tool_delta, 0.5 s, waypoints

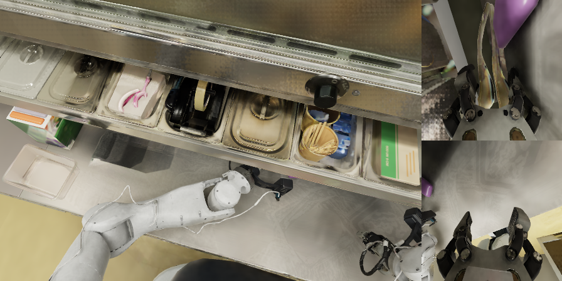R 422 767 48, 10 95 30, 63 17 -76, 83. L 206 816 350, 69 20 69, -21 98 -7, 67. Camera 864, 0 91 42, 100 0 0

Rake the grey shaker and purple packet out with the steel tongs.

R500500500500500500501 L533502477503533506461
